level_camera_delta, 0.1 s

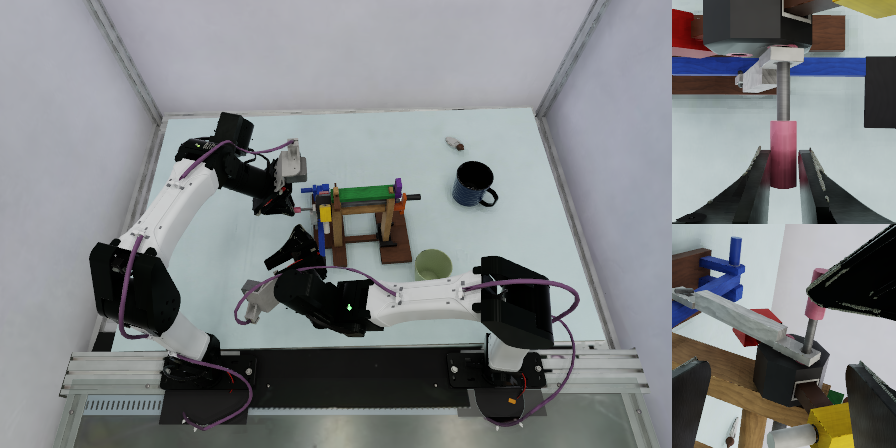R -94 772 401, -47 34 81, -17 -94 29, 62. L -116 764 484, 75 65 6, 7 0 -100, 11. Camera 961, -2 87 50, 100 3 0

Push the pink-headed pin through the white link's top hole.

R500500500500500500501 L503501501500500500489
